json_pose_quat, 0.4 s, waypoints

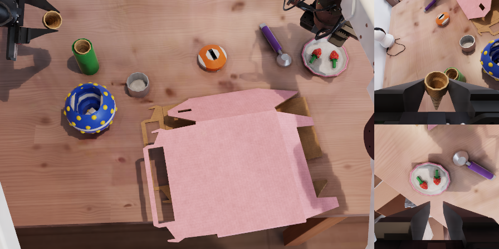R 509 -278 118, 24 -22 -95, 63 78 -2, 20. L 518 261 183, 25 -67 -70, -88 13 -45, 33. Camera -2 29 885, 39 -2 -92, -4 -100 0
{"right": {"position": [0.509, -0.278, 0.118], "rotation": [0.153, 0.328, 0.930, -0.062], "gripper": 0.020}, "left": {"position": [0.518, 0.261, 0.183], "rotation": [0.103, 0.541, -0.746, 0.375], "gripper": 0.033}}

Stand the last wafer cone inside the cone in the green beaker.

{"right": {"position": [0.509, -0.277, 0.117]}, "left": {"position": [0.521, 0.247, 0.182], "rotation": [0.216, 0.599, -0.652, 0.412], "gripper": 0.030}}
